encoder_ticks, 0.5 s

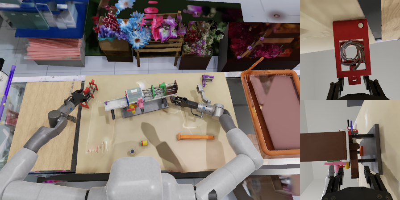R joints 59 57 -88 -64 129 51 52, 500 -187 68, 33 94 -2, 1 -2 -100, 43. L joints -104 80 120 -101 91 -14 0, 556 322 96, 80 -31 -51, 37 93 1, 42. Camera 41 -40 1125, 40 -1 -92, -3 -100 -1
2714,2699,1049,1321,3513,2631,2645,43,859,2964,3418,897,3088,1890,2053,42

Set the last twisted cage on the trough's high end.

2690,2714,1077,1342,3465,2659,2694,44,859,2964,3418,897,3088,1890,2053,43
